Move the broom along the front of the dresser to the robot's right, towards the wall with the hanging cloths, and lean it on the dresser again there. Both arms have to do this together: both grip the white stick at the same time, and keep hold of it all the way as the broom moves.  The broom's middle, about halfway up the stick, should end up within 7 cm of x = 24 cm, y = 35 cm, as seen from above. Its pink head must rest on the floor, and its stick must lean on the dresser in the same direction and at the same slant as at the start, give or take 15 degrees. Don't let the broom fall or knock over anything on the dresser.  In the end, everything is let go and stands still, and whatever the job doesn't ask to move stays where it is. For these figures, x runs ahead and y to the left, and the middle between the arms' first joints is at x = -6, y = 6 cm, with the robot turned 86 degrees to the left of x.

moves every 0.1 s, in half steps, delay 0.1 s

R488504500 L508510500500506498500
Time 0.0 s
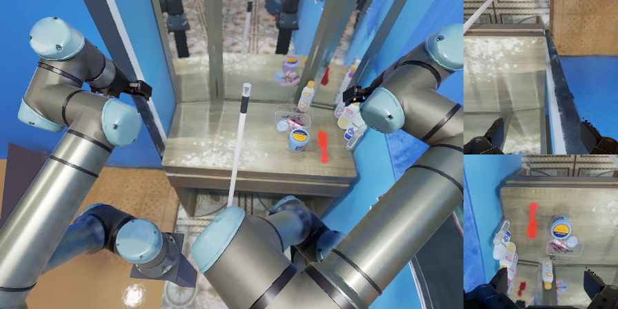C556 R594627376505588547400501509087 L425629388504587548400499510087

R475508499 L518520501501510496500
R447516498504500501500 L537542501500520492500
R430520497506500501500 L551556501502528489500
R402528496509502502500 L569578501503540485500
R387534497509502502500 L582590501503546483500
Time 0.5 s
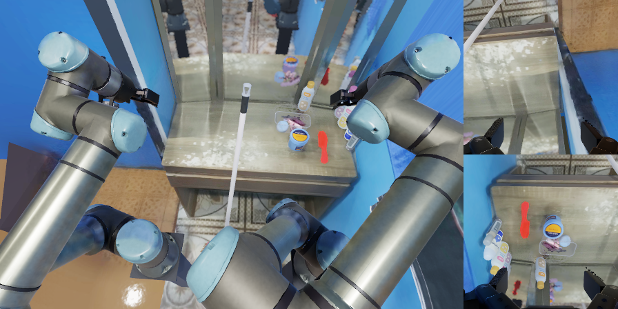C556 R584630375505587550400501509087 L432637388516587548403505524087

R369540496511502504500 L592602501503552481500
R365544497511500502500 L596608500503554481500
R363546497511500502500 L598610500504554479500
R364546499509500502500 L600610500504554479500
R364550503509502504500 L600610500502556479500
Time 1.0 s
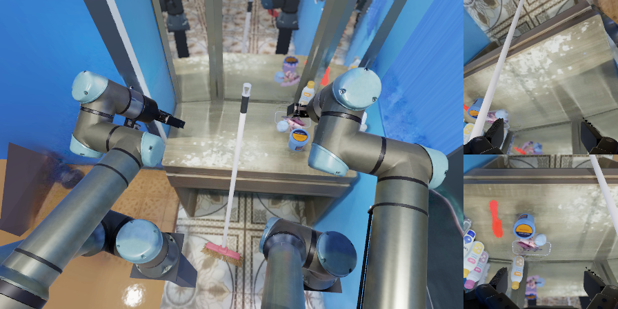C556 R555639375504582556400498509087 L453660388547580537422517561087

R365552505509502504500 L600610500503556481500
R367558509511502502500 L599608498503556481500
R368558513511500502500 L601608495504556479500
R379562519511502502500 L597600494503552481500
R390562521509502502500 L593594495503550481500
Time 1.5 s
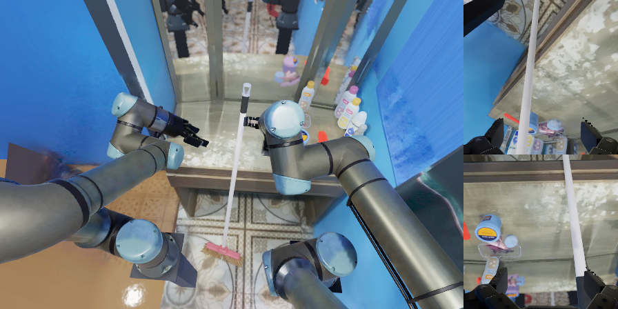C556 R524651377502578563401495510087 L476684388570570513459524588087

R417562526507502503500 L579576495501540486500
R438558530507500503500 L566564496501536486500
R469544528 L546542495502524491500
R484532523 L534530498503518493500
R498516511 L518512499502508498500
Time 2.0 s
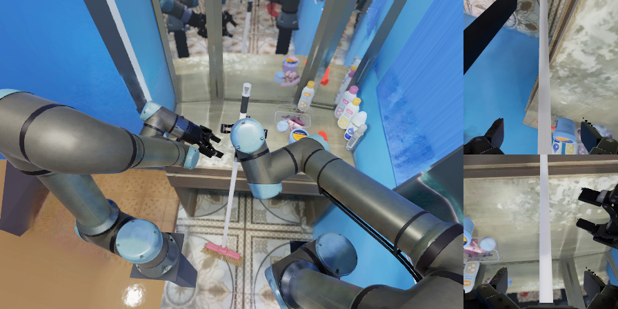C556 R509663383501574567401492510087 L491699386578562493488526596087

R499508504 L508506500
hold
hold
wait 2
R500512512 L512510500
R498524523 L526520497
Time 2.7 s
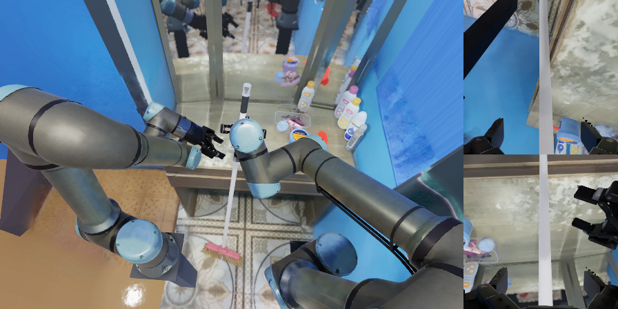C556 R508664384501574567401492510087 L493700386578561491491525596087

R500544541 L546538493
R499556549 L555548492
R501560551 L557550491
R500554545 L551544492
R502538532500500498478 L537530493498498500478
